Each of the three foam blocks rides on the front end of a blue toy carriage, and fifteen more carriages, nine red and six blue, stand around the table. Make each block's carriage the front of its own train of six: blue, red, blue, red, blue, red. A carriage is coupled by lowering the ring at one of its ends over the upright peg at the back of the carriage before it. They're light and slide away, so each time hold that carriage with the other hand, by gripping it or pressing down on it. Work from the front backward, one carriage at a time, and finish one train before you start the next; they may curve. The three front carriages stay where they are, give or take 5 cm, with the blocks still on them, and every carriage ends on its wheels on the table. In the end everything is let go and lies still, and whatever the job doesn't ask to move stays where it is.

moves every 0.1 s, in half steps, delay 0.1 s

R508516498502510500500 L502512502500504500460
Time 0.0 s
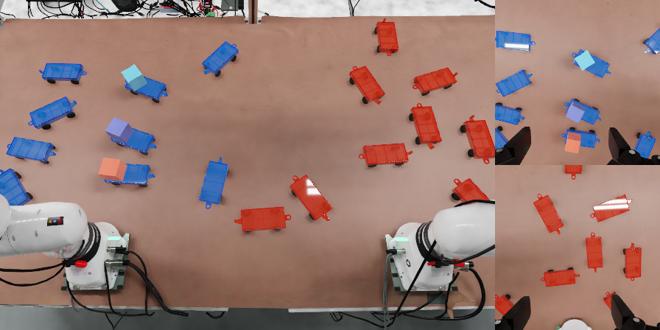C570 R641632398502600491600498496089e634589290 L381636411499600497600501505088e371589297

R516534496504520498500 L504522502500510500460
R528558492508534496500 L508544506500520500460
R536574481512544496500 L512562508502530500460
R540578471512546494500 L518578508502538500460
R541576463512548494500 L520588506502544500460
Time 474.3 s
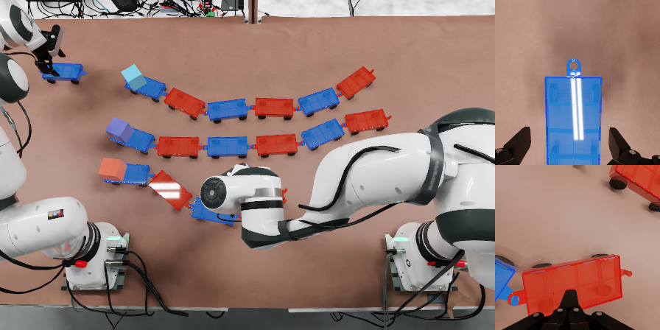C570 R503740305530594517586466539000e581607283 L309745448502600501494501400089e349630345

L498498496
L498500496
L498500496
R502508502 L496510496
R502516502 L496520498498498504500
R502522500 L496526498
R502530500 L496526500
R500536500 L494526502
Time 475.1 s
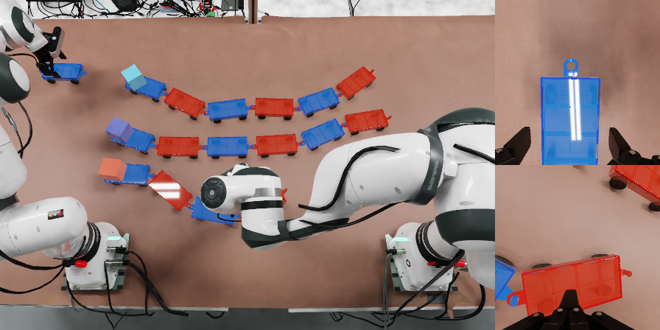C570 R503741305530594517586466539000e581607283 L309748447502600499495499400089e349631346

R498538500 L494524506
R496538502 L492526506
R496534502 L494528508
R494532504 L494532508
R494530504 L494536508
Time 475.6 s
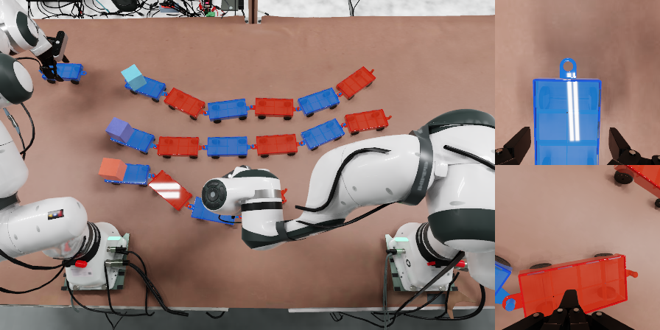C570 R504745305531594516585465539000e579609283 L309753447502600498495498400089e349634347

R494528504 L494530508
R494526504 L494522508
R494524504 L496512508
R494522506 L496504508
R494518506 L496500508504500502460
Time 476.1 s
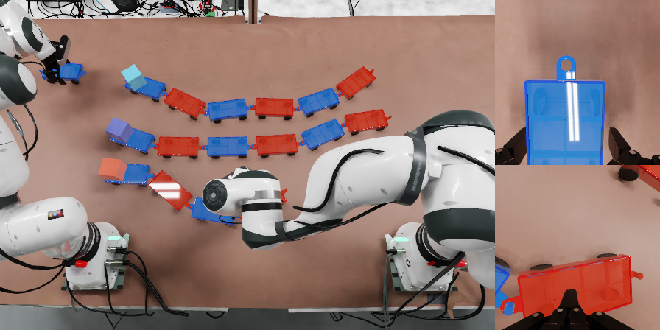C570 R504747304531594516585465540000e578609283 L309758447501600498495498400089e348637348

R494518506 L496498508504500502460
R494518506 L496500506504500502460
R494518506 L496500506504500502460
R494518506 L498502504502500502460
R494518506 L496502504502500502460
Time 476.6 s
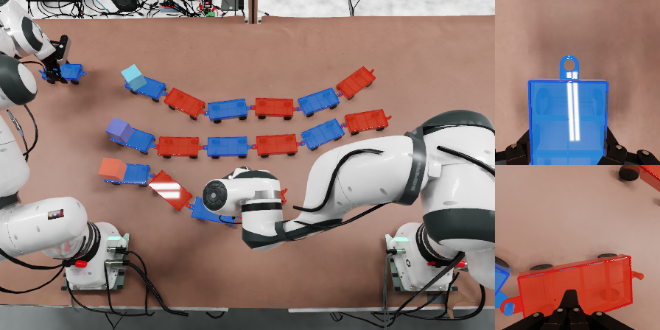C570 R504747304531594516585466540000e578609283 L309757447501600498495498400072e348637348

R494518506 L496500504
R494518504 L496500504
R496518504 L496500504
R498516502 L496500504
R498516502 L496480504
R498516502 L496460504
R498516502 L498432502
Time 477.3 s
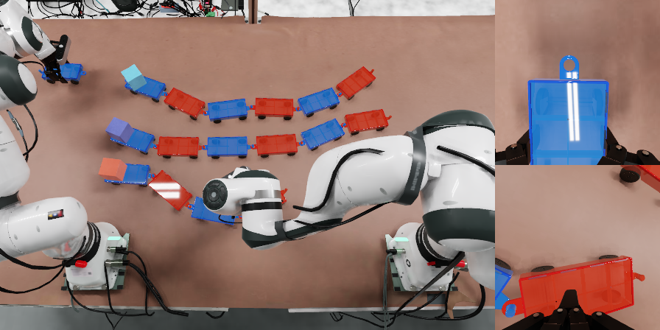C570 R504747305530594516585466539000e578609284 L309757448501600499495499400072e348636348

R498516502 L500408496
R498516502 L504418488
R498516502 L512410480498502500490
R498516502 L518406476
R498516502 L523402470496506500490
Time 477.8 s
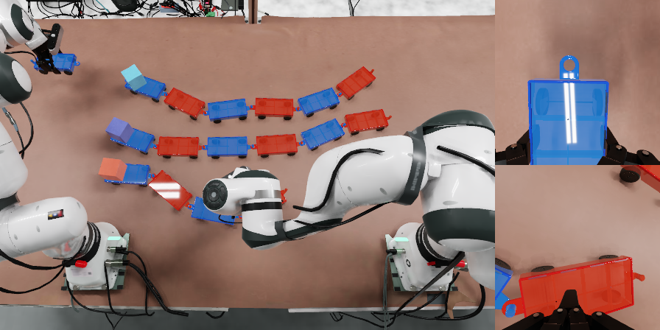C570 R504747305530594516585466539000e578609284 L308743451500600502494502400072e349631345

R498516502 L523420468494504500490
R498516502 L533420461494508500490
R498516502 L543420459496512500490
R498516502 L549420457496514500490
R498516502 L545430457496512500490
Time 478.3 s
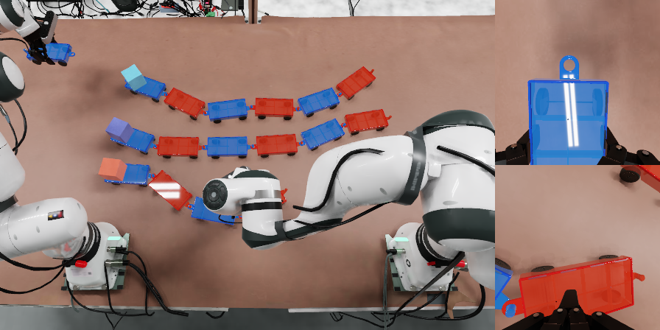C570 R504747305530594516585466539000e578609284 L312730451500600502491502400072e351624342

R498516502 L547442455496514500490
R498516502 L547454453496516500490
R498516502 L547464455496516498490
R498516502 L543470457496516498490
R498516502 L539472459496516498490
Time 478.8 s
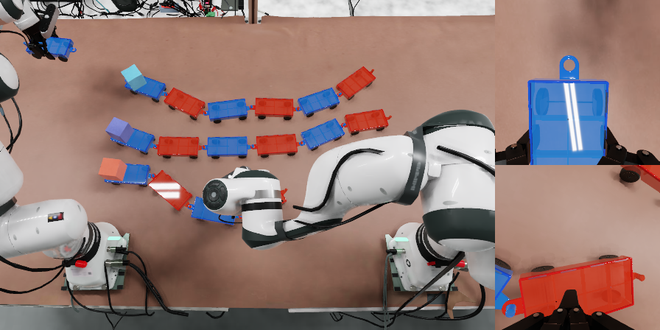C570 R504747305530594516585466539000e578609284 L319722448499600501486501401072e355617338

R498516502 L533476461496514498490
R498516502 L531476463496512498490
R498516502 L529478465496512498490
R498516502 L529478467496512498490
R498516502 L529478467496512498490
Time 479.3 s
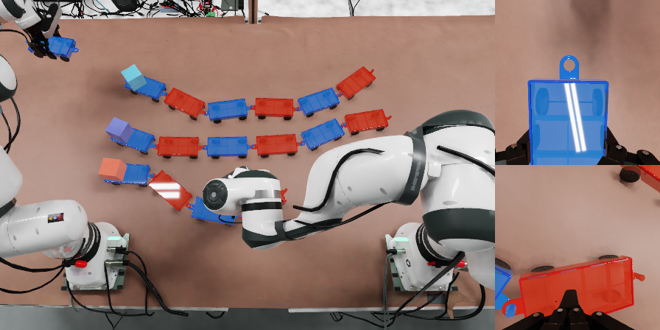C570 R504747305530594516585466539000e578609284 L323719446499600501482501402072e356614336

R498516502 L525480470498512498490
R498516502 L521482470498510498490
R498516502 L517484470498508498490
R498516502 L514486472498508498490
R498516502 L514488474498508498490
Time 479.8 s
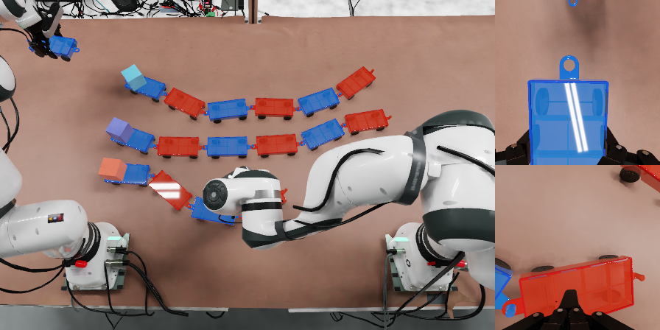C570 R504747305530594516585466539000e578609284 L324718446500600501480501402072e357613335

R498516502 L514488476498508498490
R498516502 L514488476498508498490
R498516502 L514488476498508498490
R498516502 L514488476498508498490
R498516502 L514488476498506498490
R498516502 L512490478
R498516502 L508490482
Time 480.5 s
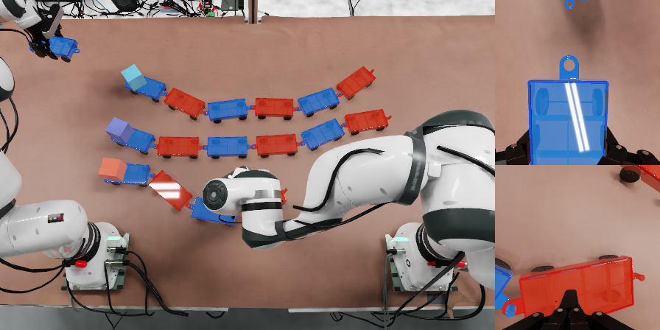C570 R504747305530594516585466539000e578609284 L326717444500600500478500402072e357612334

R498516502 L504494486
R498516502 L502496490
R498516502 L502498492
R498516502 L502498494
R498516502 L502498494
R498516502 L502498494
R498516502 L502498494
R498516502 L502498494
R498516502 L502498494
R498516502 L500498494
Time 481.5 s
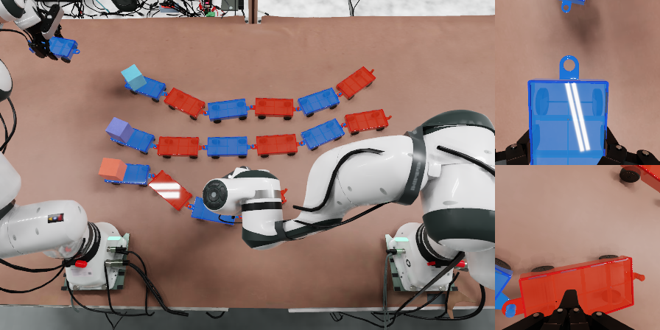C570 R504747305530594516585466539000e578609284 L326717443500600500478500403072e358611333

R498516502 L500498496
R498516502 L498498496
R498516502
R498516502
R498516502
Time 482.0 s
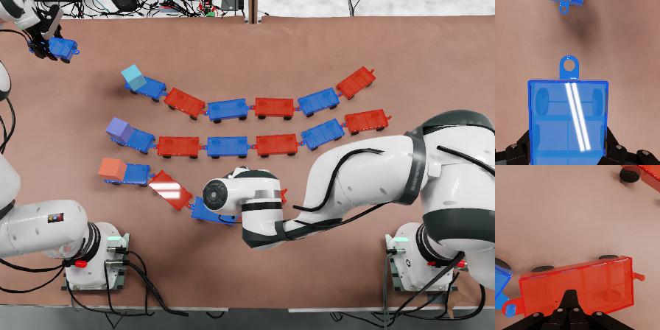C570 R504747305530594516585466539000e578609284 L326717442500600500477500403072e358610332

R498516502
R498516502
R498516502 L528494494500508500490
R498516502 L556488485500518500490
R498516502 L580482477500524500490
R498516502 L568482477500518502490
R498516502 L572486475502520502490
R498516502 L574492473502522502490
